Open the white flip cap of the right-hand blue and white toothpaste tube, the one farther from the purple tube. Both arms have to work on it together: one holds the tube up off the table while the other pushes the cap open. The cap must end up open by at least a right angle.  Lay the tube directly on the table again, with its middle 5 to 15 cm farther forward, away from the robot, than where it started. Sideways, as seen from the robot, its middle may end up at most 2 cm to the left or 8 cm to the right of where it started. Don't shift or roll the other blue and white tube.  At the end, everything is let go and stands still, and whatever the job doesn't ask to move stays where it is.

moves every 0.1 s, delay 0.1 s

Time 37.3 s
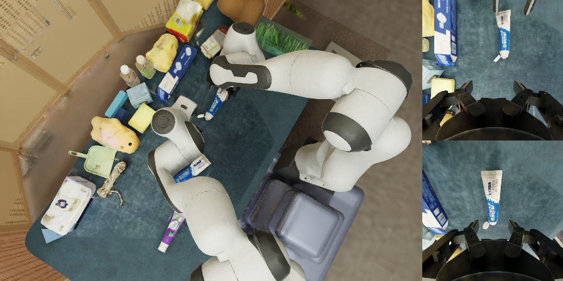C581 R510791336481593468586500448062e585659288 L478786305511597519586500448085e516668199

hold
hold
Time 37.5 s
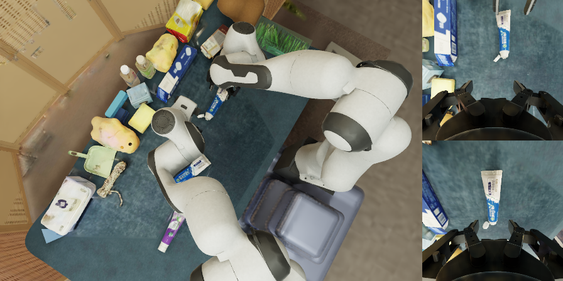C581 R510791336481593468586500448062e585659288 L478786305511597519586500448085e516668199

hold
hold
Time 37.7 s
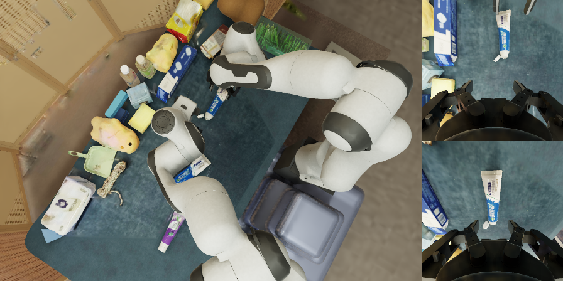C581 R510791336481593468586500448062e585659288 L478786305511597519586500448085e516668199

hold
hold
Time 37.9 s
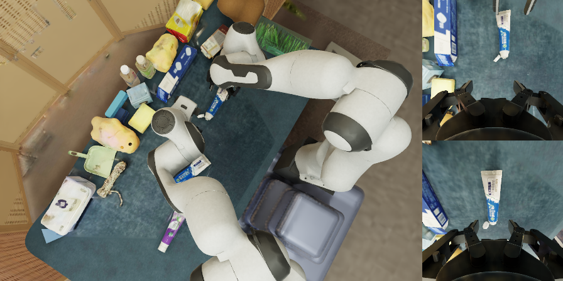C581 R510791336481593468586500448062e585659288 L478786305511597519586500448085e516668199

hold
hold
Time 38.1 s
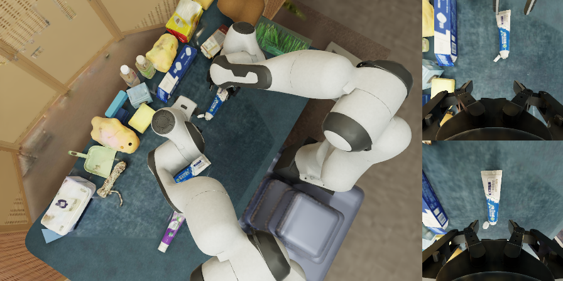C581 R510791336481593468586500448062e585659288 L478786305511597519586500448085e516668199

hold
hold
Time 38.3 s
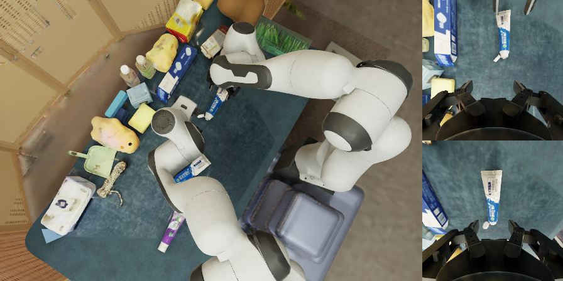C581 R510791336481593468586500448062e585659288 L478786305511597519586500448085e516668199

hold
hold
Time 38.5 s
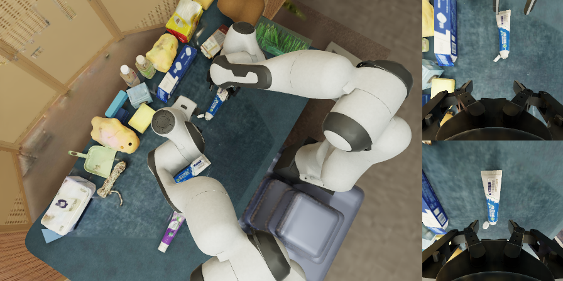C581 R510791336481593468586500448062e585659288 L478786305511597519586500448085e516668199

done
